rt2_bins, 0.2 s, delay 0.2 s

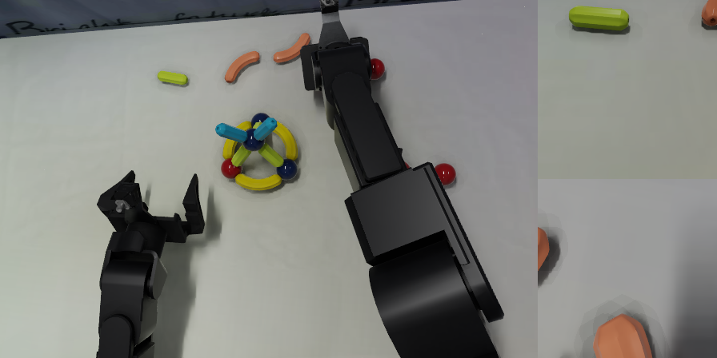R 672 -4 19, 52 11 -84, 21 -98 0, 51. L 434 240 65, 93 2 -38, 2 -100 -1, 99. Camera 288 -26 752, 23 14 -96, 10 -99 -12

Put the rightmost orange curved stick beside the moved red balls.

0 128 128 128 128 128 128 128 128 128 128 128 128 128 2
